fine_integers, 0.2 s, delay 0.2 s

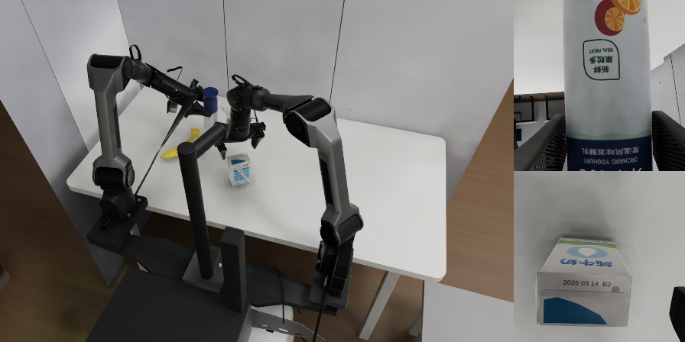R 250 38 138, 10 10 -99, 68 -74 -1, 99. L 388 184 159, 20 -81 -55, 98 19 7, 49. Camera -629 -276 1030, 66 19 -73, 28 -96 0
24980,3752,13753,-28657,-11190,-2012,9852,38835,18383,15857,14553,17001,-7119,4938

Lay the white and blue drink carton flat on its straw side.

24980,3751,13759,-28657,-11190,-2013,9980,40701,15787,17413,13831,17099,-7632,4220
